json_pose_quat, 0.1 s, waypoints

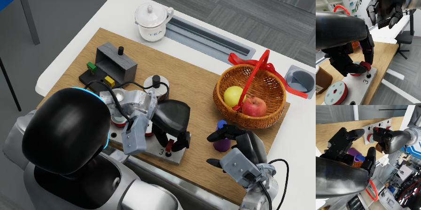R 248 -163 194, -12 80 -59, 84 40 36, 37, tips 11 62 136, 7 107 128, -39 46 65. L 251 -57 122, -6 -2 -100, -9 100 -1, 10, tips 1 -74 121, 6 -96 122, -41 -44 58. Camera -313 -317 1216, 50 26 -83, 46 -89 0
{"right": {"position": [0.248, -0.163, 0.194], "rotation": [0.266, -0.408, -0.793, -0.367], "gripper": 0.037, "thumb": [0.011, 0.062, 0.136], "index": [0.007, 0.107, 0.128], "middle": [-0.039, 0.046, 0.065]}, "left": {"position": [0.251, -0.057, 0.122], "rotation": [0.031, 0.044, -0.999, 0.006], "gripper": 0.010, "thumb": [0.001, -0.074, 0.121], "index": [0.006, -0.096, 0.122], "middle": [-0.041, -0.044, 0.058]}}

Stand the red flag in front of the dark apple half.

{"right": {"rotation": [0.268, -0.407, -0.793, -0.367], "gripper": 0.044, "thumb": [0.012, 0.064, 0.135], "index": [0.008, 0.105, 0.128]}, "left": {"position": [0.251, -0.057, 0.112], "rotation": [0.030, 0.041, -0.999, 0.006], "gripper": 0.000, "index": [0.006, -0.097, 0.122]}}
